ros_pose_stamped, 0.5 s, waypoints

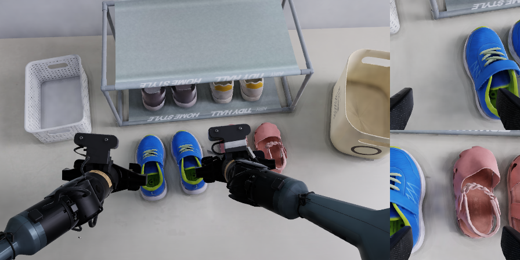R 278 -69 111, 47 3 -88, 11 -99 2, 81. L 257 184 137, 54 -2 -84, -7 -100 -2, 82. Camera 9 8 855, 43 0 -90, 0 -100 0
right_pose: {position: {x: 0.2782, y: -0.0691, z: 0.1114}, orientation: {x: -0.969, y: -0.057, z: -0.242, w: 0.003}}
right_gripper: {position: 0.0811}
left_pose: {position: {x: 0.2573, y: 0.1843, z: 0.1366}, orientation: {x: -0.958, y: 0.037, z: -0.284, w: 0.001}}
left_gripper: {position: 0.0822}

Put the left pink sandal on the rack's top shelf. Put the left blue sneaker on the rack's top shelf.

right_pose: {position: {x: 0.2822, y: -0.0951, z: 0.0794}, orientation: {x: -0.966, y: -0.056, z: -0.252, w: 0.011}}
right_gripper: {position: 0.0822}
left_pose: {position: {x: 0.2481, y: 0.1360, z: 0.1203}, orientation: {x: -0.964, y: -0.026, z: -0.265, w: 0.007}}
left_gripper: {position: 0.0834}
